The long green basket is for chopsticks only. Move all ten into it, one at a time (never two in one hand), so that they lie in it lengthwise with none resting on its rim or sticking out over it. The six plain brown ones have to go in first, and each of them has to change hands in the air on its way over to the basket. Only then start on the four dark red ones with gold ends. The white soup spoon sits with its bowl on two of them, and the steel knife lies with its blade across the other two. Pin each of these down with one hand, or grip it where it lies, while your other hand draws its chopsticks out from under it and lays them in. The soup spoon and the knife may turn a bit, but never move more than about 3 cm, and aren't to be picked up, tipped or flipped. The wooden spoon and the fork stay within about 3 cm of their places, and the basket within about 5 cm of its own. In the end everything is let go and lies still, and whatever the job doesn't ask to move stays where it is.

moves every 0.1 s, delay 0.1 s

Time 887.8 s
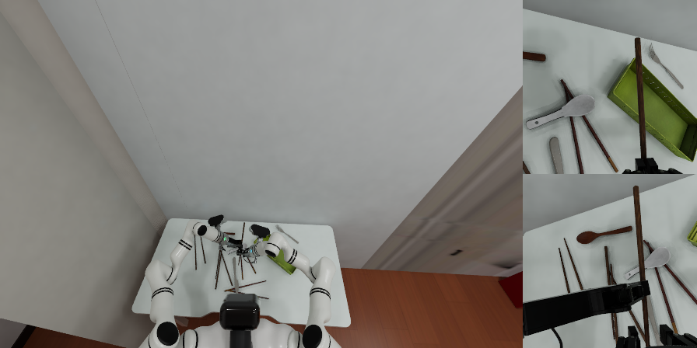C545 R473770370452585524587550496029e558717329 L472776383550586515587451495005e405715326

R498504501
R496508502
R493513503
R491516504
R493513503
R495509502
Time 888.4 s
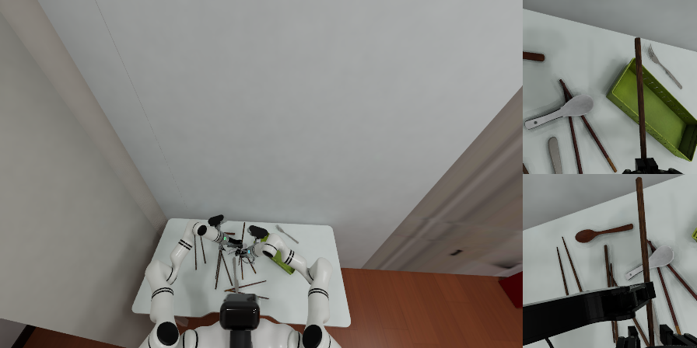C545 R470775371453585524587550496029e556719329 L472775383550585515587450495005e405715326

R498504502500500500472
R500502501499500500472
R500500500500500501484
hold
hold
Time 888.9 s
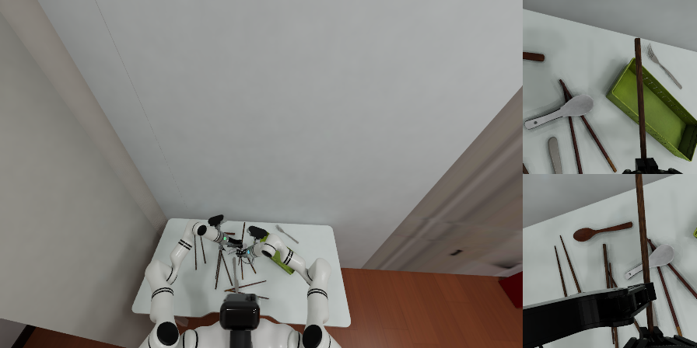C545 R470777372452585523587550496005e555720329 L472775383550585515586450495005e405715326

hold
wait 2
L500500501500500500518
L500500501500500500518
L500500500500500500514
R501502501
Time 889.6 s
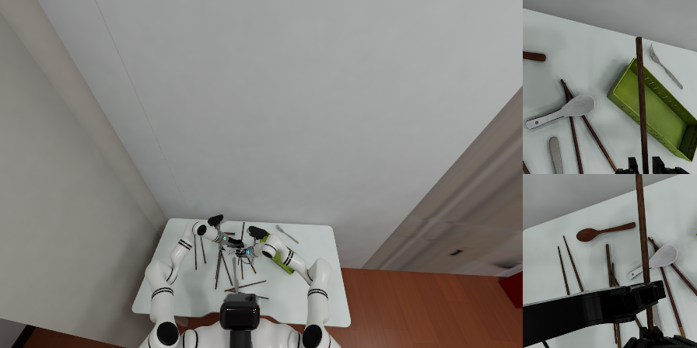C545 R469777372451584523586551496005e555720329 L472775383550585515587450495021e405715326

R501502501
R501501500
hold
L497495499
L494489498
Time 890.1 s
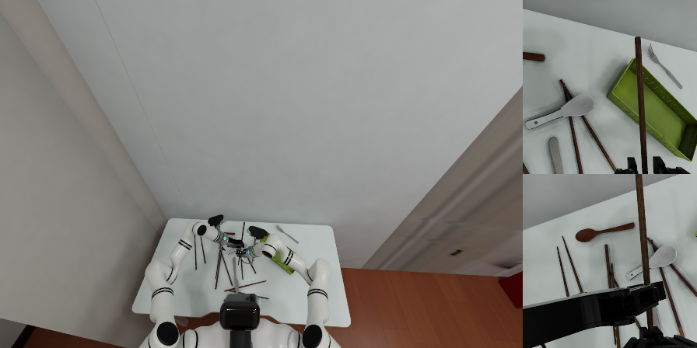C545 R469777372452584523586550496005e555720329 L472775383550585515587450495021e404714326

R505502501500499498496 L485481494
R510504502500497497496 L478476491499499501500
R509503502 L483485495
R513505503501497498496 L485505490500500504500
R519508503501494497496 L483520481500500507500
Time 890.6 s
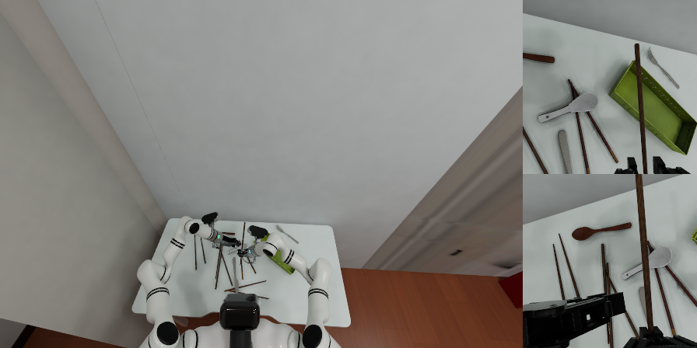C545 R472778372453586522588548500005e556719329 L466767381549586515587451495021e399711325

R524509505501494496496 L477526478500499509500
R516506505501497498496 L485515488500499505500
R519507505501496497496 L486516489500499504500
R526510505502492495496 L484522484500500506500
R533513507502492494496 L481529479500500508500
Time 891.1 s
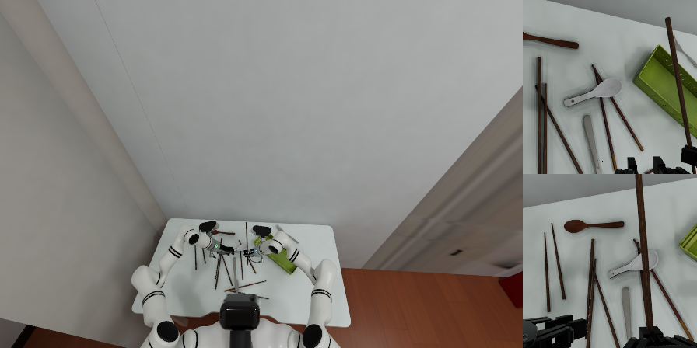C545 R481782374456588519590542512005e561719328 L459777373539591516592461496021e394715320

R521508504501496497496 L488517489500499505500
R521508504501495497496 L488516488500499505500
R526510505502491495496 L485522484500499506500
R533513508501492494496 L482528479500500507500
R521507504500496496496 L489517488500500504500
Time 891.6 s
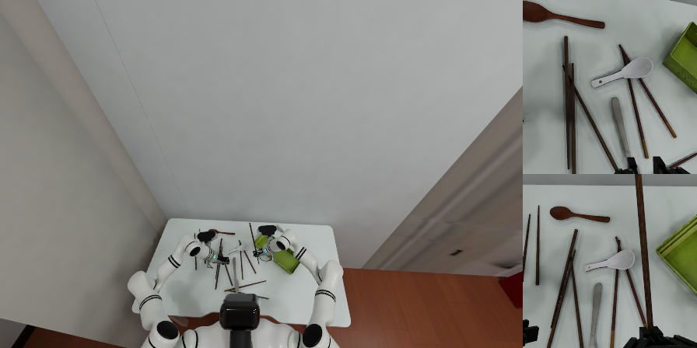C545 R494787376461591516590534528005e566718326 L451788365528594517596472496021e390719315

R521507504501496496496 L490516488500500504500
R526510504502492495496 L485521485500499507500
R533513506502492495496 L482527478499499508500
R521508504501495497496 L490516487500500504500
R521508504501496497496 L490517487500500504500
